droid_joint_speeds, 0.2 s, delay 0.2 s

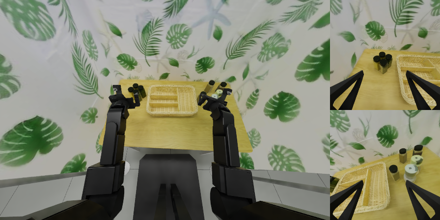R joints 4 -1 -6 -106 -16 -4 35, 550 -230 202, 92 1 -38, -12 -95 -30, 100. L joints -3 -5 2 107 6 1 -33, 560 239 221, 94 2 -34, 3 -100 2, 99. Torso joints 19. Base. Camera 217 26 642, 50 0 -87, 0 -100 0

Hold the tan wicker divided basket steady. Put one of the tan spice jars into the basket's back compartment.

[0.00, 0.00, 0.00, 0.00, 0.00, 0.00, 0.00, 0.01, 0.00, 0.00, 0.00, 0.00, 0.00, 0.00, 0.00, 0.01, 0.000, 0.051, 0.011, 0.00]
